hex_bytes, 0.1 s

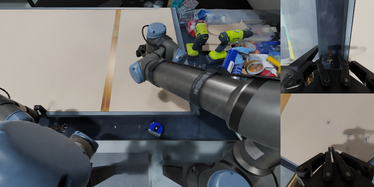R 68 636 448, 0 100 -1, 76 0 65, 6. L -485 662 166, 0 100 0, -1 0 100, 60. Camera 692, 1 89 46, 100 -1 0

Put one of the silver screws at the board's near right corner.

6228838248037F68B7FFC800800800800800800509
